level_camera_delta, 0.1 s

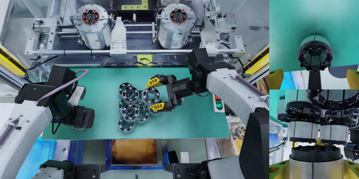R 58 603 200, -87 48 -9, 15 9 -98, 60. L -201 639 133, 0 100 2, 99 0 -13, 80. Camera 722, 0 94 35, 100 0 0

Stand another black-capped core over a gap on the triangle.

R497521488490501500459 L501506499498501500501
